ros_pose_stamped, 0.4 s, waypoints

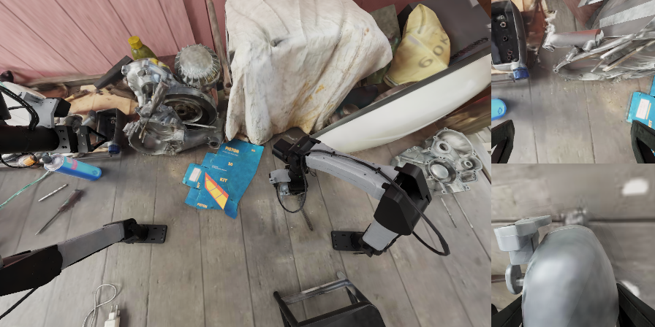R 203 -184 44, -27 -10 -96, 96 7 -28, 61. L 271 480 304, 48 0 -87, 2 -100 1, 98. Camera 59 -1 713, 34 3 -94, 3 -100 -2
right_pose: {position: {x: 0.2032, y: -0.1839, z: 0.0444}, orientation: {x: -0.668, y: -0.729, z: 0.129, w: 0.069}}
right_gripper: {position: 0.0608}
left_pose: {position: {x: 0.2706, y: 0.4798, z: 0.3044}, orientation: {x: 0.968, y: 0.011, z: 0.250, w: 0.004}}
left_gripper: {position: 0.0982}

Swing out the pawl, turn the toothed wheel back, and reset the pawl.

right_pose: {position: {x: 0.1996, y: -0.1627, z: 0.0812}, orientation: {x: -0.560, y: -0.824, z: 0.065, w: -0.063}}
right_gripper: {position: 0.0507}
left_pose: {position: {x: 0.2707, y: 0.4798, z: 0.3045}, orientation: {x: 0.968, y: 0.011, z: 0.251, w: 0.004}}
